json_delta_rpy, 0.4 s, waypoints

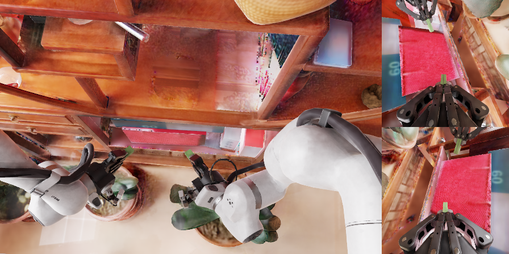R 403 10 84, 71 58 -41, 34 23 91, 0. L 395 208 89, 69 -59 -41, -33 24 -91, 2. Camera 164 -16 1291, 27 2 -96, 9 -100 0

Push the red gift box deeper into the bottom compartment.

{"right": {"position": {"x": 18.9, "y": 9.1, "z": -20.2}, "rotation": {"roll": -1.9, "pitch": -0.4, "yaw": -4.6}}, "left": {"position": {"x": 25.1, "y": -9.3, "z": -27.0}, "rotation": {"roll": 1.8, "pitch": -0.2, "yaw": 3.9}, "grip": 0.00}}
